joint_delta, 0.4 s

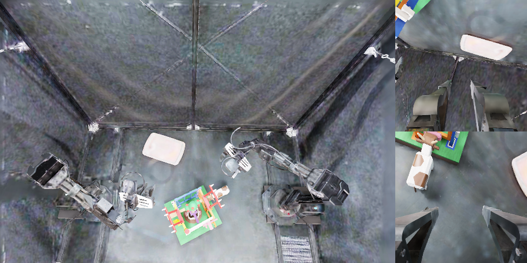R joints -42 -12 30 30 60 -103, 154 -163 167, -17 46 -87, 69 69 22, 59. L joints -32 -17 38 57 85 -131, 34 185 232, 75 -36 -55, 23 93 -28, 30. Camera -197 -1 1249, 44 -2 -90, 2 -100 3

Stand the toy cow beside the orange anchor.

R500500493499500502501 L500500500500500500501
